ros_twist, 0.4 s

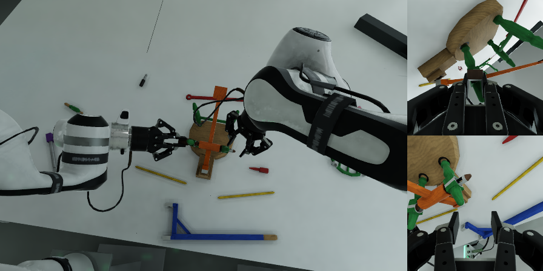R 405 -56 173, -25 23 -94, -61 -79 -3, 45. L 434 114 103, 25 -89 -39, 78 -5 62, 22. Camera 140 8 756, 45 5 -89, 14 -99 1

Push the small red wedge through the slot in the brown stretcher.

right_twist: {linear: {x: 0.007, y: -0.094, z: -0.036}, angular: {x: 0.29, y: 0.25, z: -0.58}}
right_gripper: {position: 0.046}
left_twist: {linear: {x: 0.003, y: -0.001, z: -0.001}, angular: {x: 0.01, y: 0.00, z: 0.00}}
left_gripper: {position: 0.000}
